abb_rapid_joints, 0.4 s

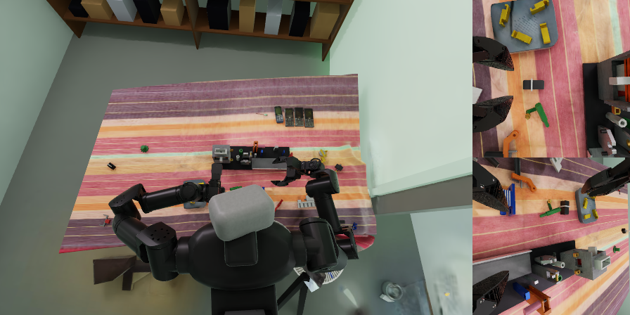R joints 12 -29 -3 -118 13 21 81, 337 -177 118, 13 71 -69, 98 -18 0, 92. L joints -42 50 -76 -135 130 16 90, 239 96 114, 13 -2 -99, -12 -99 0, 41. Camera 66 0 1286, 30 0 -96, -5 -100 -2
T_ROB_R: MoveAbsJ [11.8,-29.4,-3.4,-118.0,12.9,21.0,81.2], vmax, fine, tool0;
T_ROB_R: g_MoveTo 92.4;
T_ROB_L: MoveAbsJ [-41.9,50.3,-76.5,-134.6,130.4,16.3,89.9], vmax, fine, tool0;
T_ROB_L: g_MoveTo 40.9;

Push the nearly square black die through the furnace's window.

T_ROB_L: MoveAbsJ [-46.8,49.8,-82.0,-135.1,130.9,12.7,88.8], vmax, fine, tool0;
T_ROB_L: g_MoveTo 42.5;
